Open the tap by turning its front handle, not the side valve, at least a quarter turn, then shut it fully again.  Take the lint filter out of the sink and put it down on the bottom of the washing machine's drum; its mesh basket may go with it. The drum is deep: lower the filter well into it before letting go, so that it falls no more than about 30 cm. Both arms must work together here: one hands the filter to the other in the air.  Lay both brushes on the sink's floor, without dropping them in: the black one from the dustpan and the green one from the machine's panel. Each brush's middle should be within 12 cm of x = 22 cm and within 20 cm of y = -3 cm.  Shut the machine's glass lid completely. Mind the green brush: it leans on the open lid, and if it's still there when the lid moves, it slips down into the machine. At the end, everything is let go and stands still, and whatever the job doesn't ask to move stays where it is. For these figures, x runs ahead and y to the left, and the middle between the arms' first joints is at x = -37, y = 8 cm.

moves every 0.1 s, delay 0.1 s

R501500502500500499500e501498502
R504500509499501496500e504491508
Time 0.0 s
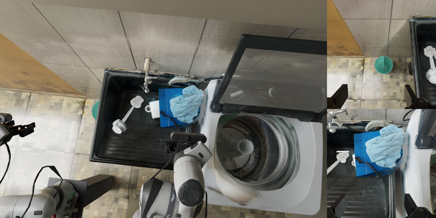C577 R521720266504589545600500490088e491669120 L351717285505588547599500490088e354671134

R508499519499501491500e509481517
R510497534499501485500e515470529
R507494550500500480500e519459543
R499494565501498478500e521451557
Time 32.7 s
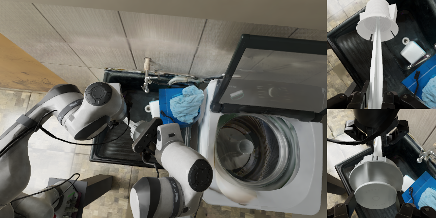C577 R484695269459585533562500578063e506661129 L458716288499600500561501579023e370644207

R497498502 L503501499
R498499502 L504500499
R498499502 L504500499
R499499501 L504499499
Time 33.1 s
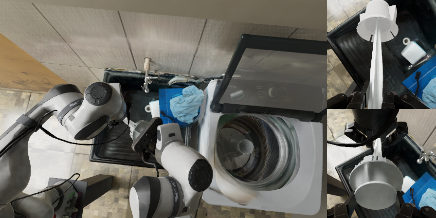C577 R483695269458585533562500578063e505661129 L457716288499600500561501579023e370644207

R499499501 L504499499
R499499501 L504499499
R499499501 L504499499
L504499499
L504499499
L504499499
L504499499
L504499499
L504499499
L504499499
L504499499
L504499499
L504499499501500499537
L504499499501500499537
L504499499501500499537
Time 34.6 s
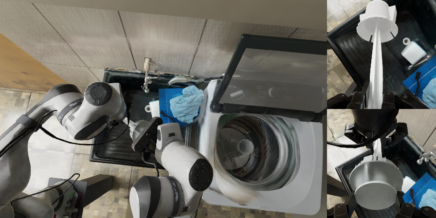C577 R482695269457584533562501578063e505661129 L459716287500600500562500579032e370644207

R502500500 L499501501500500500527
R505498499 L494503505500499501517
R506497498 L493504506499498501508
R506497498 L493504506
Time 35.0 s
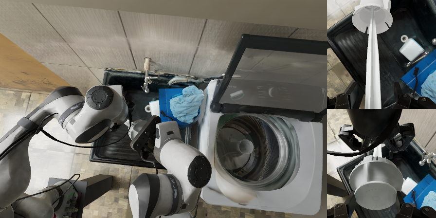C577 R481695270457584532562501579063e505660130 L460715287501600501563499578059e370644207

R505499497 L495504505
R505500497 L497503503
R505501497 L500502501
R504501497
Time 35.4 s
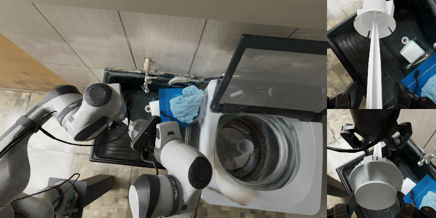C577 R482694270457584533562501579063e505660130 L458716288500600500561500579059e370644207

R502501497
R500502497
R499502497 L500481500
R499502497 L500462501
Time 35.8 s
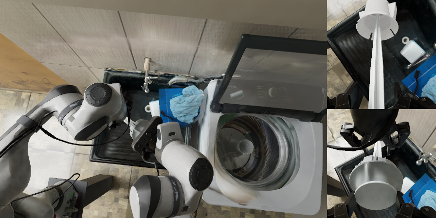C577 R483694270458584534562500579063e505660129 L458716288500600500561500579059e370644207

R499502497 L492447506
R499502498 L485439511
R499502498 L476439517
L472441520
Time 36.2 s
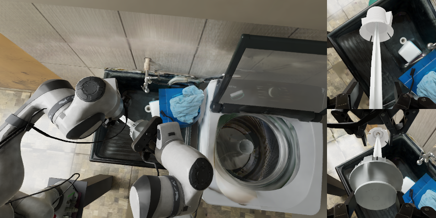C577 R483695269458584533562500579063e505660129 L456701290501600501560499580059e369644207

L478459516
L487476510
L495491505499502502500
L498498502499503502500
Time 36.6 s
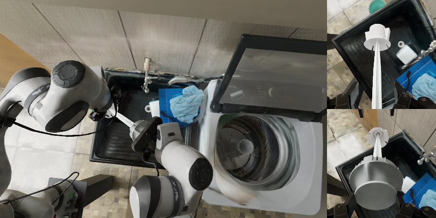C577 R483695269458585533562500579063e505661129 L451692294502600501560498580059e369644209

L498499501499503502500
L498497501499503502500
L498496501
L499496500
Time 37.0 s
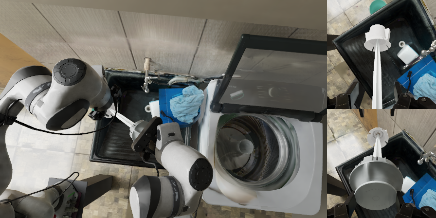C577 R483695269458584533562500579063e505661129 L451692294501600500561499579059e369645209

L500498500
hold
hold
hold
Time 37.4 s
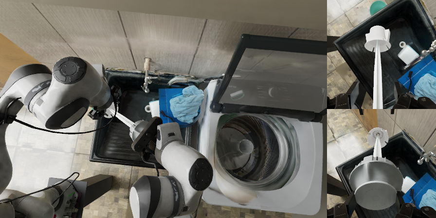C577 R483695269458584533562500579063e505660129 L451691294500600500562500578059e370645210

R503498502e499498502
R513495507499501500490e496493508
R528490513497503501490e493486518
R549484522495506502490e489477532
R572480530493508502490e485467548
R595478535492510502490e484460564
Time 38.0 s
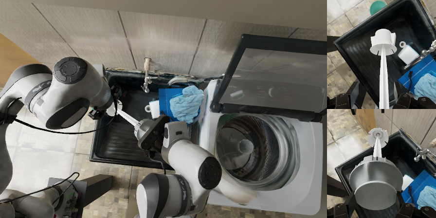C577 R492692271457584533566504575063e504657134 L451691294500600500562500578059e370645210

R615480535490511502490e488457579
R633484531488513502490e495458591
R601490524491508501490e499468575
R610495516490509500490e507473582
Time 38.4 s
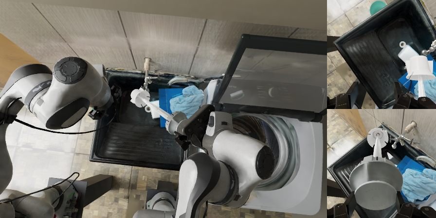C577 R526687277459585532576513563063e502649149 L451691294500600500562500578059e370645210

R622498504488511500490e516478587
R645501487486514500490e526484594
R614501489489510500490e524490576
R618506477488510499490e534496578
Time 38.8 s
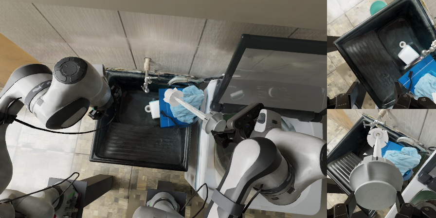C577 R556687274462588530584519552063e504644166 L451691294500600500562500578059e370645210

R617510465486510499490e543504578
R625513448484512499490e554511578
R595511459487508500490e546512561
R590514452486507500490e552518557
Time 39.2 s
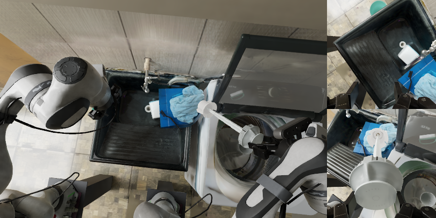C577 R593690258467591523591525534063e515644184 L451691294500600500562500578059e370645210

R581514448485507501490e556524552
R580515440484507501490e560529548
R574516437484506501490e560532541
R561516444485504502490e557533534
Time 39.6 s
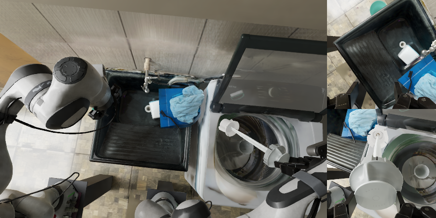C577 R614694239467593514593530520063e527649195 L451691294500600500562500578059e370645210

R546514458487502502490e548530527
R532510475491500501490e537524520
R520506490494498501490e525518514
R511502498497497500490
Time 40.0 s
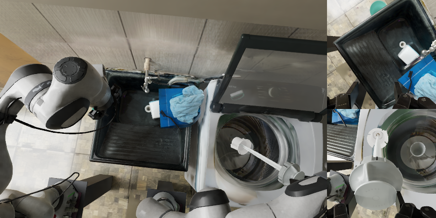C577 R625698228466594506594533512063e537654200 L451691294500600500562500578059e370645210

R507500501499497500490
R505500501500497500490
R504501500
R504503500
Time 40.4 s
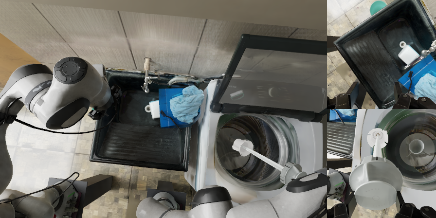C577 R625697228467594505594532512063e539655202 L451691294500600500562500578059e370645210

R504504500
R503504501
R502502502
R500500502
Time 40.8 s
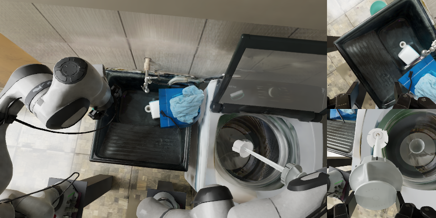C577 R626698227466594503593533514063e540656202 L451691294500600500562500578059e370645210

R499499502
R499498502
R499498501
R499499501
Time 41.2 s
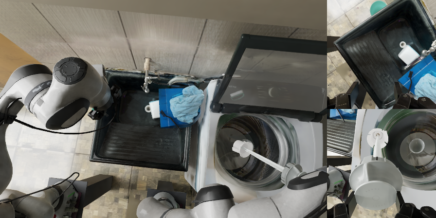C577 R627698228466594503593533514063e540657202 L450691294500600500562500578059e370645210

hold
R498500501
R498500502
R498500501
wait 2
